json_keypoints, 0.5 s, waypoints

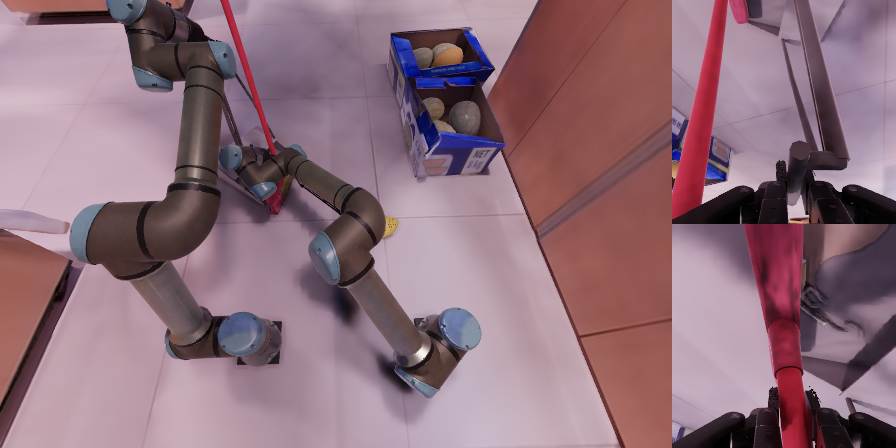R 688 275 174, 64 -26 -72, 35 94 -2, 23. L 765 375 562, 66 -26 -70, 37 93 0, 13. Camera -123 37 1065, 48 0 -87, -2 -100 -1
{"right": {"points": [610.6, 306.1, 260.3, 680.2, 255.2, 174.2, 695.4, 295.5, 173.4]}, "left": {"points": [685.3, 406.2, 646.4, 770.9, 390.1, 562.2, 758.7, 359.2, 562.3]}}

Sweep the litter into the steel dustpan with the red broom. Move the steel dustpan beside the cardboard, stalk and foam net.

{"right": {"points": [617.0, 337.2, 259.8, 690.5, 297.1, 173.2, 697.6, 315.8, 172.9]}, "left": {"points": [686.1, 406.5, 644.3, 768.6, 384.9, 559.3, 761.4, 366.2, 559.4]}}
